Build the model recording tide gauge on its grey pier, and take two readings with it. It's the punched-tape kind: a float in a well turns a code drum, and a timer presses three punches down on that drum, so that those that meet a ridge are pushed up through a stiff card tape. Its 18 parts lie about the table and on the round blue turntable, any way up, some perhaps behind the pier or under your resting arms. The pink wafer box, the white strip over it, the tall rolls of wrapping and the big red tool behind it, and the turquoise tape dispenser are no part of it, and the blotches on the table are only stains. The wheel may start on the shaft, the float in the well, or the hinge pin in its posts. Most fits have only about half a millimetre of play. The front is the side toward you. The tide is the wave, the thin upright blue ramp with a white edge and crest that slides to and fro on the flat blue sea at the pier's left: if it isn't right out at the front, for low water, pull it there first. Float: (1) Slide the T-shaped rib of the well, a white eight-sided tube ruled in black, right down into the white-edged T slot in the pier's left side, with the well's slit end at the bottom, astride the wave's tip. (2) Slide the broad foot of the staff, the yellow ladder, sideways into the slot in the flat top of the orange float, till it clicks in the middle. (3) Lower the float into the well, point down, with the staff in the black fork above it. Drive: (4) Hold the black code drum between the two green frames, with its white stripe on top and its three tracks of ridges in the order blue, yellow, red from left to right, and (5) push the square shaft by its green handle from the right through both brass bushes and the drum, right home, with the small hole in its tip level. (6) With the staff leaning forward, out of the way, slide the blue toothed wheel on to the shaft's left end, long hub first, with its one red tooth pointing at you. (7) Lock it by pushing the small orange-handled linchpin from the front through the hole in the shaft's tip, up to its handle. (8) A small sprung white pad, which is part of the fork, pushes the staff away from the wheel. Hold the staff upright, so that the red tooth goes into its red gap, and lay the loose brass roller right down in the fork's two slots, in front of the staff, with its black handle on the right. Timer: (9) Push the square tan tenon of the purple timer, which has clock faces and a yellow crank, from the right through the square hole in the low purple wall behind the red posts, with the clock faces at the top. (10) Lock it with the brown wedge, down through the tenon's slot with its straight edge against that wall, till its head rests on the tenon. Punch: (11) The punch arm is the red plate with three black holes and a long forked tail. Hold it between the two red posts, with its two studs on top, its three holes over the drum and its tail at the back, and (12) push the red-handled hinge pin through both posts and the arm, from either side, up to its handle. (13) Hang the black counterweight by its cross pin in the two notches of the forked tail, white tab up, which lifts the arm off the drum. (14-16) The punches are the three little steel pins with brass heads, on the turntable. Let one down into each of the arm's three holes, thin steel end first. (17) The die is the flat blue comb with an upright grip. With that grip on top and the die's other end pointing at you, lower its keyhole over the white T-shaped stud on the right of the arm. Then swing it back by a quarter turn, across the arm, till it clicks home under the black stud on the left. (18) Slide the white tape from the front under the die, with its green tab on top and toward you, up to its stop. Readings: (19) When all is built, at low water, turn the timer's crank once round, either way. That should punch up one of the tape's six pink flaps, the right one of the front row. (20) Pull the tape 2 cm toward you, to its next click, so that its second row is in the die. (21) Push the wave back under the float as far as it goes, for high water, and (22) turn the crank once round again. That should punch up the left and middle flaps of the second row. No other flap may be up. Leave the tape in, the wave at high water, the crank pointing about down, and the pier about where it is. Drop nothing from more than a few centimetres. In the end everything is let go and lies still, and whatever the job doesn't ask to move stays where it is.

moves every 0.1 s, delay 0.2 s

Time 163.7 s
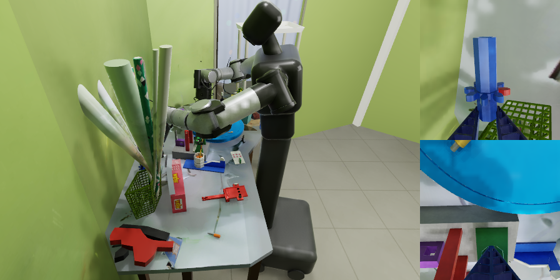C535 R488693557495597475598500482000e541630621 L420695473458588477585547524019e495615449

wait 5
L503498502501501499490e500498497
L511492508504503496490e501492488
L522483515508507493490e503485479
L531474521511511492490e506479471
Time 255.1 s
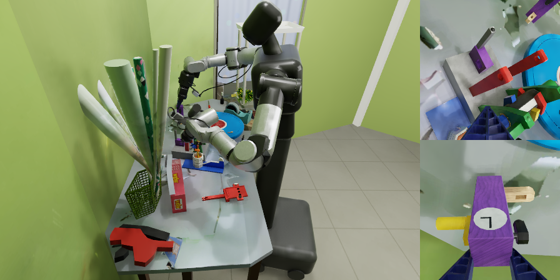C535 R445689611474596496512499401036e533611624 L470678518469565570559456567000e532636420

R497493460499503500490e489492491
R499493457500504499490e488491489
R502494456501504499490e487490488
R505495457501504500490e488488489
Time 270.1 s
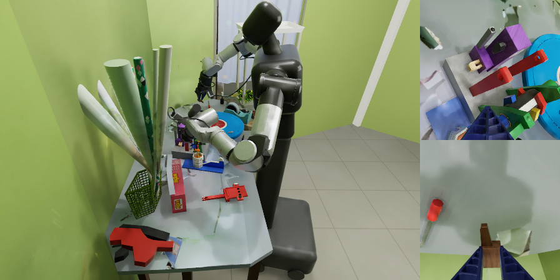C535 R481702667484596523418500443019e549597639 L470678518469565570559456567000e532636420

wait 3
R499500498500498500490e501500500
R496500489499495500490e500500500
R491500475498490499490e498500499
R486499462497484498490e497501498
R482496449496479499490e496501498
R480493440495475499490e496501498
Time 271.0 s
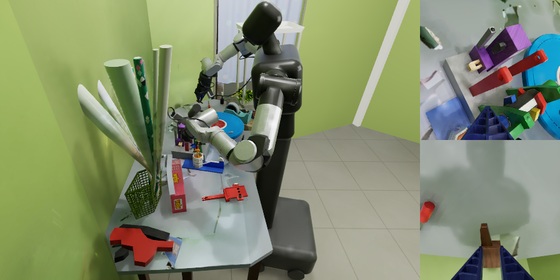C535 R478701659483597518427500432019e549597639 L470678518469565570559456567000e532636420

R481490432495471499490e495501497
R481485425496468501490e495501497
R484480421497465502490e494500497
R487475418497462503490e494501496
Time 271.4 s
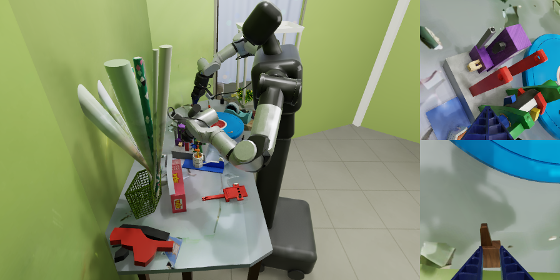C535 R470697632479598505461496408019e547597638 L470678518469565570559456567000e532636420

R490470418498460505490e494501496
R494465418499459507490e494501496
R500463421501458509490e494501496
R504460425502459511490e494500496
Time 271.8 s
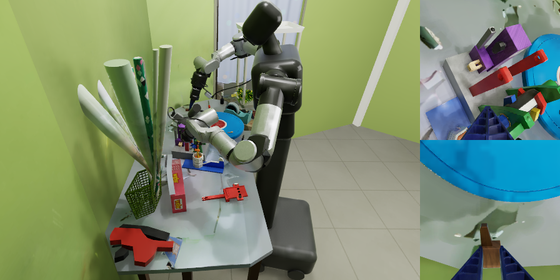C535 R466685599474596490520495402019e544597636 L470678518469565570559456567000e532636420

R509459430502459512490e494500496
R512458436503460513490e494500496
R515459443504463514490e494501496
R517460449505465515490e495501497
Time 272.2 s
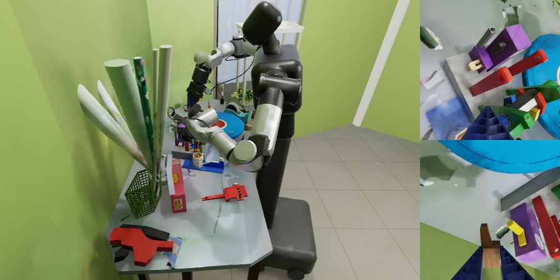C535 R469669570469592477572507431019e542597635 L470678518469565570559456567000e532636420

R518464457506467515490e496500497
R519468463505470515490e496500497
R517471469505475514490e497500498
R516477476504479512490e497501498
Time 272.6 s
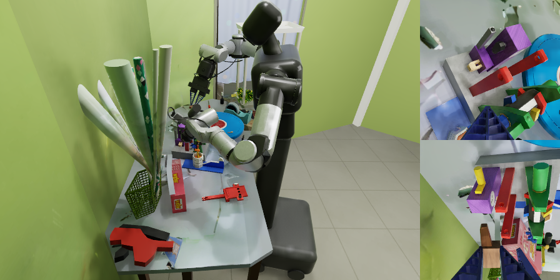C535 R476653552462587467592530475019e540597634 L470678518469565570559456567000e532636420

R513481481503483510490e498501499
R510487488503488507490e498501499
R506493492502493504490e498500499
R502497496e499500499
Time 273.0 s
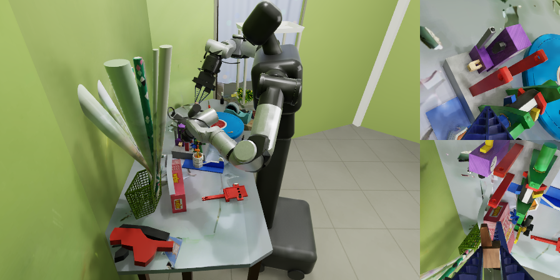C535 R482646545459583463590544500019e539597633 L470678518469565570559456567000e532636420

hold
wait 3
L502499502501501499500e499500500
L507495506504502497500e501501500
L512489510508502495500e503502500
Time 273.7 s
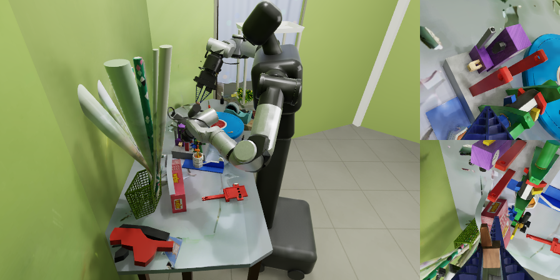C535 R482645544459583462589545502019e539597633 L470678519470565570559455567000e533636420

L516483514512503492500e506503500
L519476517515504491500e506504500
L518469517518503491500e508504500
L517464515519503491500e509505500
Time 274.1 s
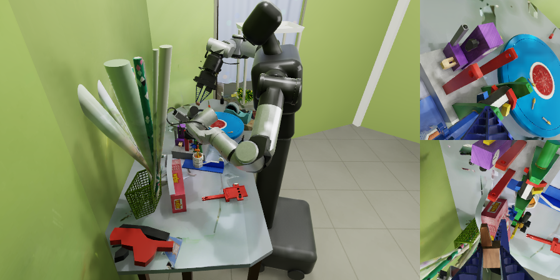C535 R482645544459583462589545502019e539597633 L477671524481555581557439555000e534637420

L513460512519502491500e509505500
L509458508519501492500e509504500
L505460505518500494500e509503499
L502465502516499495500e508503499
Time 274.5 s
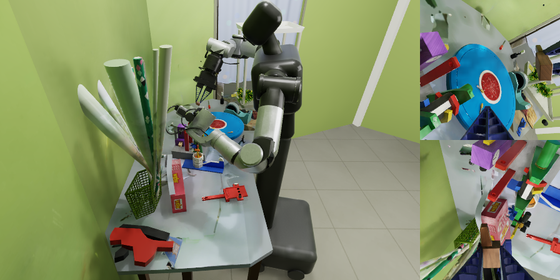C535 R482645544459583462589546502019e539597633 L484654530490531595550419532000e537639420

L500473500512499496500e506503500
L499485498507499497500e504502500
L498494499503499499500e502501500
hold
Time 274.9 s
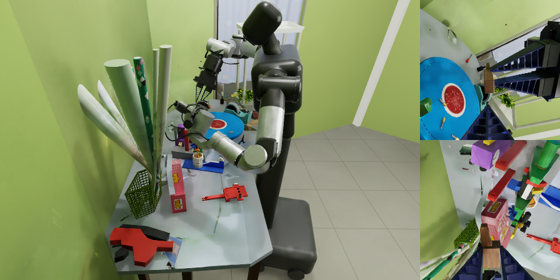C535 R482645544459583462589545502019e539597633 L485643530491515599545412517000e539639420

hold
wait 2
L499500500500500500524
L500500500500500500524
L500500500500500500516
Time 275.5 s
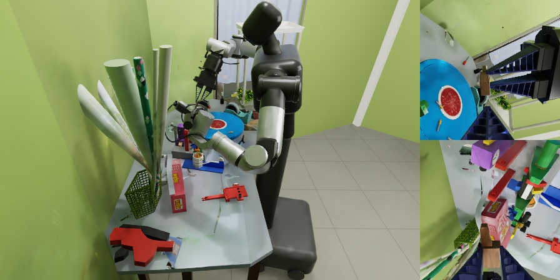C535 R482645544459583462589545502019e539597633 L485642530491514599544412517007e540640420

hold
hold
hold
hold
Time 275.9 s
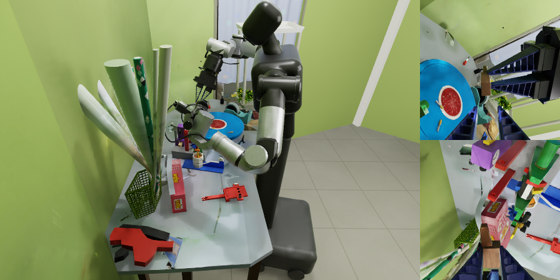C535 R482645544459583462589545502019e539597633 L485642530491514599544412517023e540639420

L501502503499499500500
L501504507497498499500
L502504509
L501501509
L500501508
L500501507
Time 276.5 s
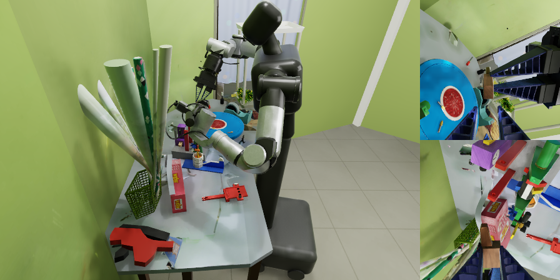C535 R482645544459583462589545502019e539597633 L485644533489517598543412520023e538639420

L500501505
L499501505
L499502505
L499502505
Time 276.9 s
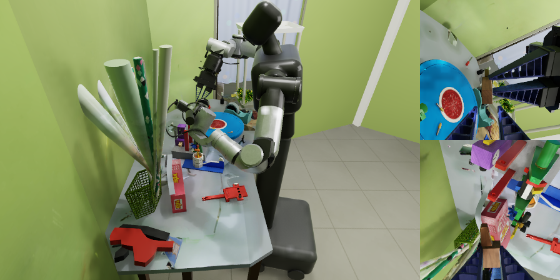C535 R482645544459583462589545502019e539597633 L485644536489517598543412520023e537639421

L499502504
L499501504
L499501504
L499501503
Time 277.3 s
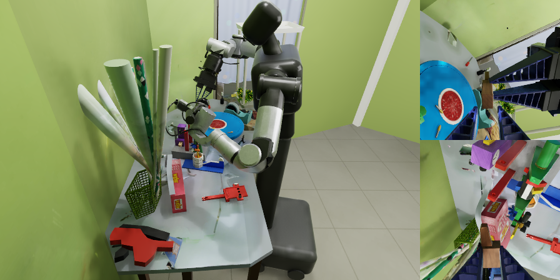C535 R482645544459583462589545502019e539597633 L484644537489517598543412520023e536640422

L500501503
L500501503
L500501504
L499501504
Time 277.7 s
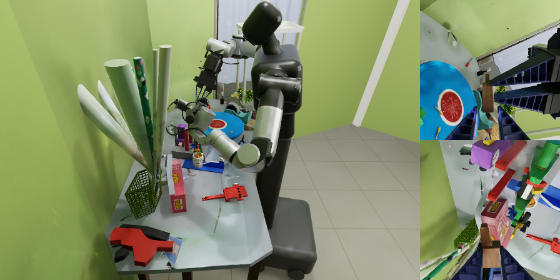C535 R482645544459583462589545502019e539597633 L484644538489517598543412520023e535640423

L499501503
L499501502
L500501502
L500501503
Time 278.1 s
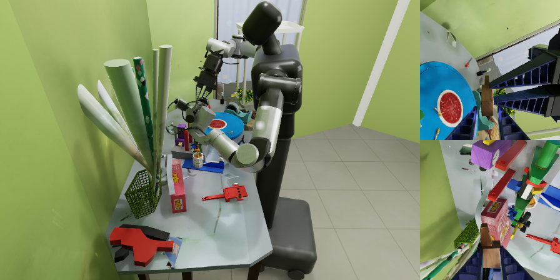C535 R482645544459583462589545502019e539597633 L484645540489517598543412520023e534641423

L500501503
L500501502
hold
L499501501500499500477
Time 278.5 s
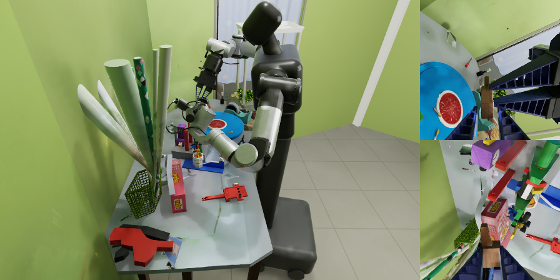C535 R482645544459583462589545502019e539597633 L484645541489517598543412520023e534641424

L499500501500499500477
L501500500500500500489
L501500500500500500489
L500500500500500500489
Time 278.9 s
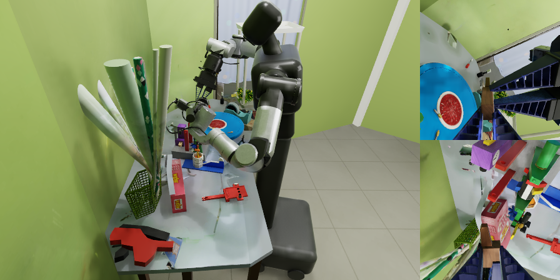C535 R482645544459583462589546502019e539597633 L484645541488517598543412520011e534641424

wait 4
R500500500500500500514
R500500500500500500512
R500500500500500500509
hold
hold
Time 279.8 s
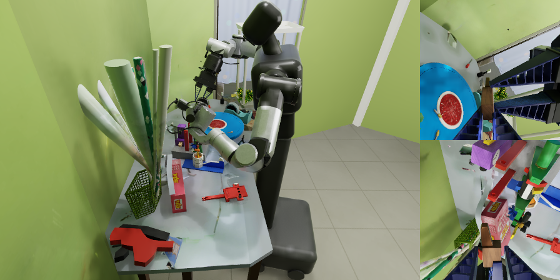C535 R482645544458583462589546502029e539597633 L484645541488517598543412520011e534641424

hold
R502497502
R503494503
R503492504
R503493504
R502495503
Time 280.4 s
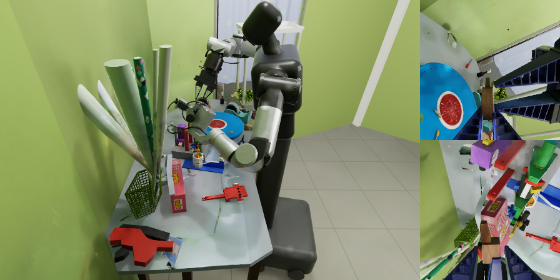C535 R483643544459583462589545502029e540596634 L484645541488517598543412520011e534641424

R502495502
R502495502
R502495503
R502495503
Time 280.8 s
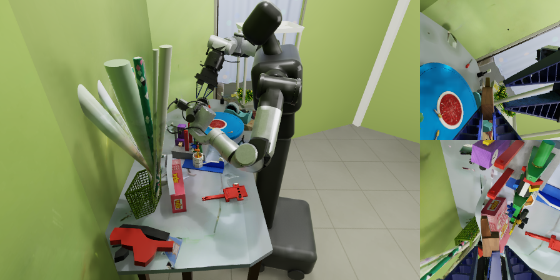C535 R484641545459583462589545502029e541595634 L484645541488517598543412520012e534641424

R501496502
R501496502
R501497502
R501497502
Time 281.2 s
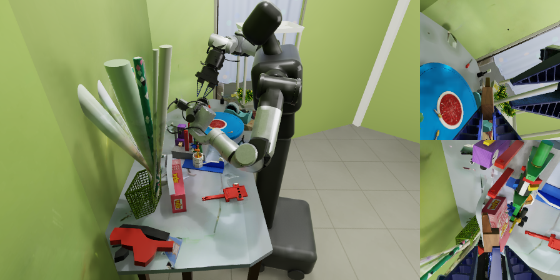C535 R485640546459583462589545502029e542594635 L484645541488517598543412520012e534641424

R502497502
R502496502
R501496502
R501497502
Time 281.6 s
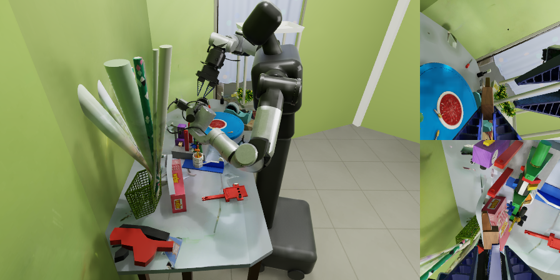C535 R486639547459583462589545502029e542593635 L484645541488517598543412520012e534641424

R501497502
R501497502
R501497502
R501497501e503493502
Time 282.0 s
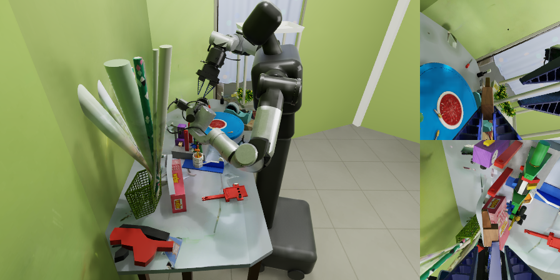C535 R486637547459583462589545502029e543592636 L484645541488517598543412520012e534641424

Re503494501
hold
hold
hold
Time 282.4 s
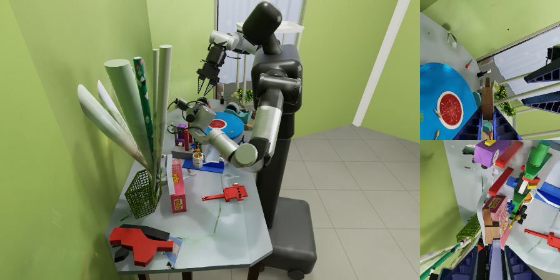C535 R486637547458583462589546502029e544591636 L484645541488517598543412520012e534641424

R502505503497504495500e504503502
R505515508488514483500e510512506
R505522514480525472500e517520510
R504524518477531466500e521522510
R502521518478530469500e521519509
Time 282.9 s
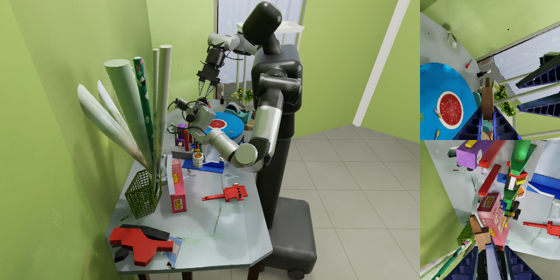C535 R489643550473584453595515472029e548595638 L484645541488517598543412520012e534641424

R499514514486521480500e516513506
R498506507495508492500e506505502
R498500502
hold
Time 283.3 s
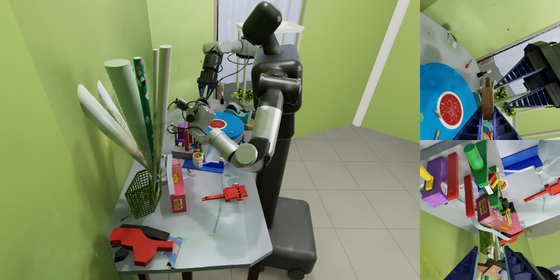C535 R490648555482581445586486451029e553600641 L484645541488517598543412520012e534641424

hold
hold
R499502499497503497500e501503500
R500506494490508489500e502510499
R500513490482516478500e503521498
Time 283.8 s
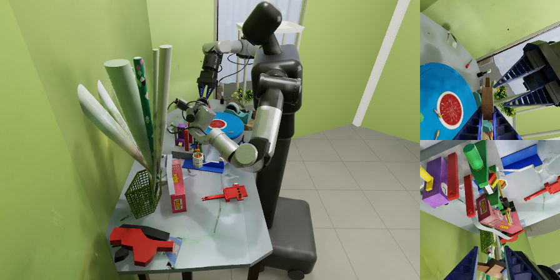C535 R490648554482580443585484450029e554602641 L484645541488517598543412520012e534641424

R497519490475524469500e506530497
R492524493469530462500e511537495
R484530501466535456500e516542492
R478538512466538453500e520543490
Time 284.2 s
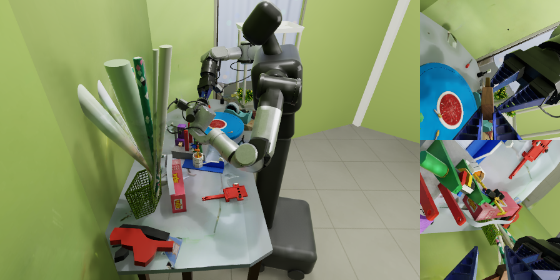C535 R489653549491561421549434443029e557612639 L484645541488517598543412520012e534641424

R477548523467540453500e525542488
R480558533469540455500e528538487
R487563539473537458500e528533486
R495563539478532464500e526527487
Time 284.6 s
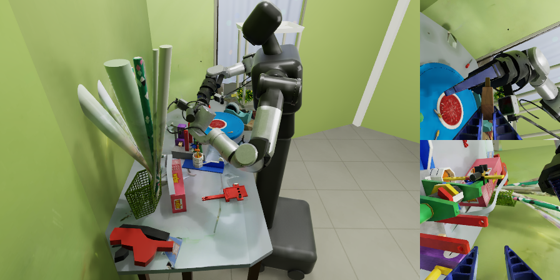C535 R479671557470528409467407482029e565628635 L484645541488517598543412520012e534641424

R500551533484525474500e521519489
R503533521491515485500e513511493
R502514508497506494500e505504497
R500503501
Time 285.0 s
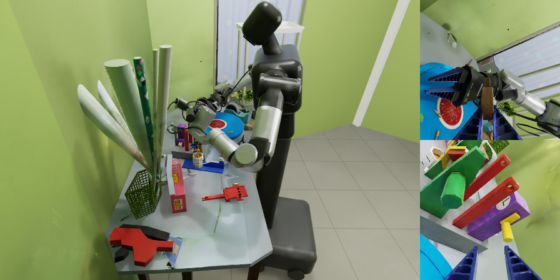C535 R478691570448522417434428522029e573637631 L484645541488517598543412520012e534641424

hold
hold
hold
L499498504499502502490e494499502
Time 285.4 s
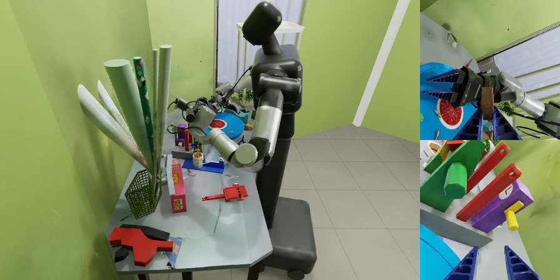C535 R478691570447522418434429523029e574637630 L484645541488517598543412520012e532640425

L495491513497505508490e478494508
L489483522494508514490e461488514
L485476528493509518490e451480520
L483473528492509520490e451475521
L485475524492507518490e459474520
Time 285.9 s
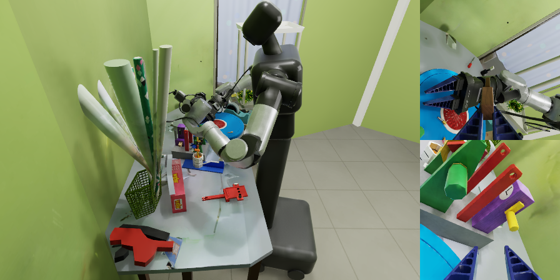C535 R478691570447522418434429523029e574637630 L480638549494522597560423521012e521636429

L490482515495504512490e475482513
L496494506498502504490e491492505
L499501501
L500502499
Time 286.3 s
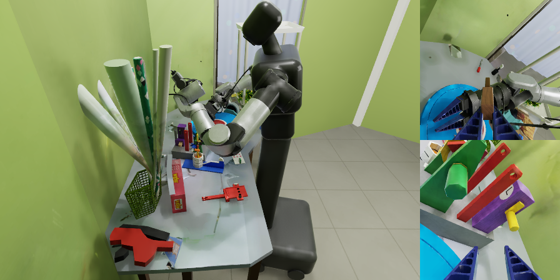C535 R478692570447522418434429523029e574637630 L476631556497528596574436521012e509629435

hold
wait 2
L499504500499501501490e499500501
L498512501495503504490e495498505
L496523502491506507490e490496511
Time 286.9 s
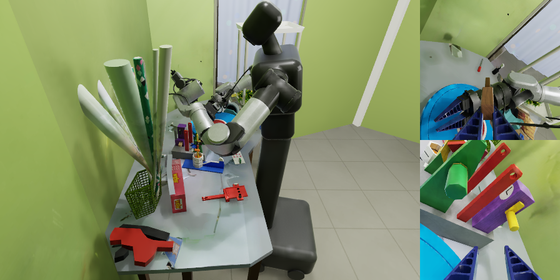C535 R478692570447522418434429523029e574637630 L476632555497529596574436521012e508628436

L494532502487510509490e486494516
L493539499484514510490e483491521
L494541495483517512490e481488523
L495542490481519512490e481485525
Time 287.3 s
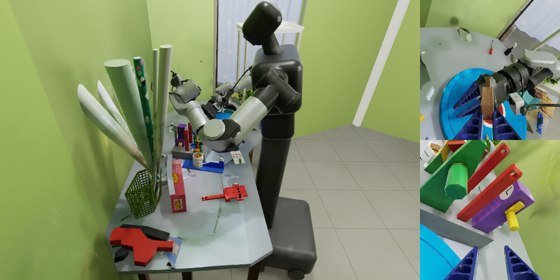C535 R478692570447522418434429523029e574637630 L474645555506546589585451519012e503626441

L496539485480521511490e481483527
L495534480481523510490e482481528
L495527476482523508490e484480527
L496519474484522507490e487480526
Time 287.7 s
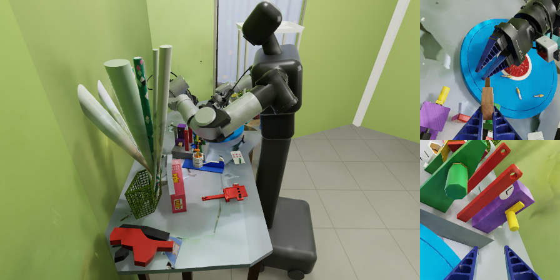C535 R478692570447522418434429523029e574637630 L473661548521570568596470501012e496619451

L496512475487519505490e490482522
L496507478489516503490e492484519
L497503483491512502490e494487516
L498500491495507501490e497492510
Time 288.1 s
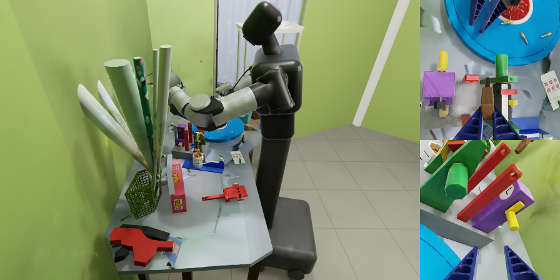C535 R478692570447522418434429523029e574637630 L472668537532584544594476477012e492612460

L499500497498502500490e499497504
hold
hold
hold
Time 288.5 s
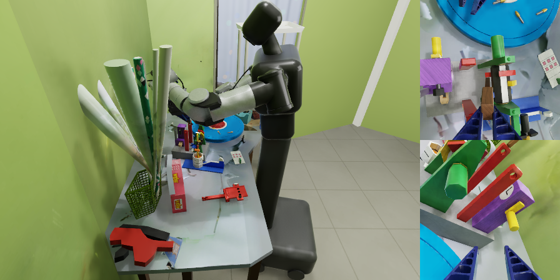C535 R478692570447522418434429523029e574637630 L471668535534586538593476473012e490610464

hold
L498509502496500502490e499500507
L491531504487499507490e499499523
L480551504479498515490e499498539
L470553499475499521490e502497546
L465540495477501523490e504496544
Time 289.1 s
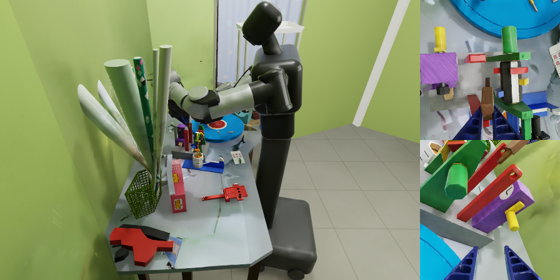C535 R478692570447522418434429523029e574637630 L467680536523595523596482479012e491609471

L472521496485502517490e504496530
L487507498494501507490e502498513
L495501499
L498499500
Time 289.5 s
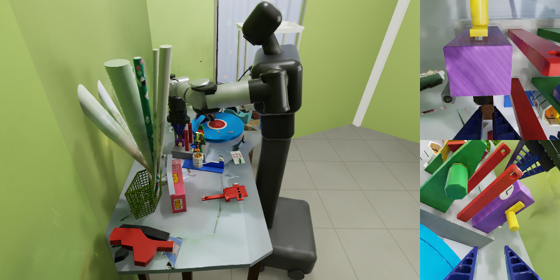C535 R478692570447522418434429523029e574637630 L457691535501600500598499479012e491608484

L499499500
hold
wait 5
L501501501
L501502502
